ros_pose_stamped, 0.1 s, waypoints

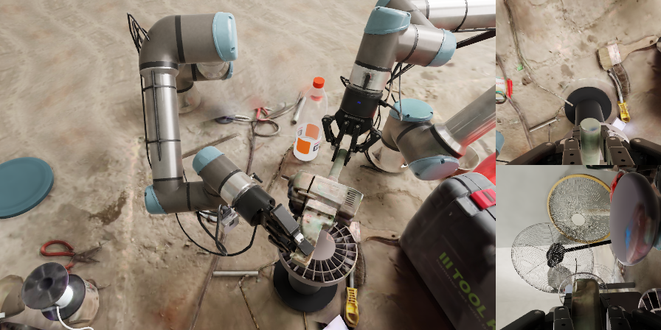R 606 228 304, 44 90 -3, -5 -1 -100, 32. L 353 243 317, 41 -3 -91, 8 100 0, 23. Camera 926 230 943, -59 -23 -78, -36 93 0
right_pose: {position: {x: 0.6056, y: 0.2278, z: 0.3044}, orientation: {x: -0.694, y: 0.177, z: -0.143, w: 0.683}}
right_gripper: {position: 0.0319}
left_pose: {position: {x: 0.3530, y: 0.2434, z: 0.3174}, orientation: {x: 0.038, y: 0.977, z: -0.006, w: 0.211}}
left_gripper: {position: 0.0232}

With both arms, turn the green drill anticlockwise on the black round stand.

right_pose: {position: {x: 0.6199, y: 0.2490, z: 0.3221}, orientation: {x: -0.701, y: 0.129, z: -0.100, w: 0.694}}
right_gripper: {position: 0.0001}
left_pose: {position: {x: 0.3678, y: 0.2317, z: 0.3307}, orientation: {x: -0.028, y: 0.976, z: 0.006, w: 0.215}}
left_gripper: {position: 0.0005}
